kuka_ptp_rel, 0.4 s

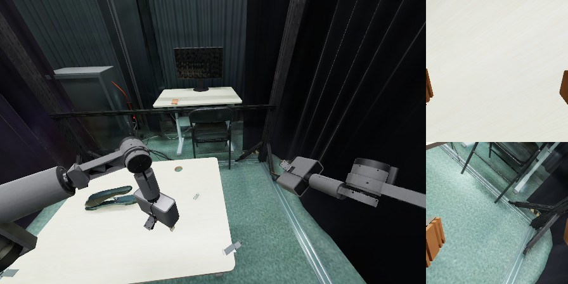R joints 5 36 -99 31 34 25, 641 -282 190, 84 25 -48, 50 -71 50, 68. L joints -17 75 -68 90 -90 -25, 449 183 118, -1 0 -100, 47 88 -1, 68. Base. Head 0 36. Camera 184 -1 648, 82 1 -57, -1 -100 -2

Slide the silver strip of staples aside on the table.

SET_base({forward 18.2, left -6.8, turn_left -0.20})
